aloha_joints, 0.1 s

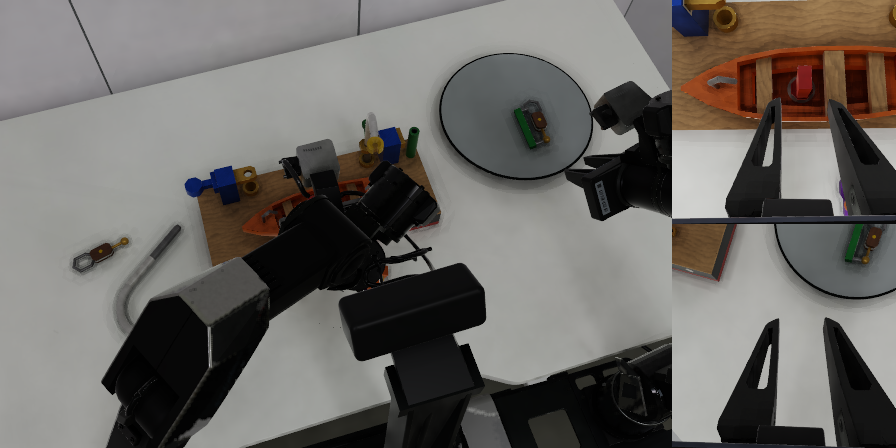R joints 8 67 -58 37 5 -5, 231 -296 184, 67 17 -72, 25 -97 0, 28. L joints -62 121 -102 46 38 -53, 300 5 108, 70 1 -72, 0 -100 -1, 32. Camera -105 101 902, 43 -13 -89, -28 -96 0
[-1.089, 2.120, -1.776, 0.799, 0.666, -0.924, 0.33, 0.131, 1.165, -1.017, 0.654, 0.090, -0.087, 0.29]

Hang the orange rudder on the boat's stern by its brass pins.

[-1.140, 2.168, -1.859, 0.889, 0.635, -0.928, 0.48, 0.131, 1.165, -1.017, 0.654, 0.090, -0.087, 0.30]
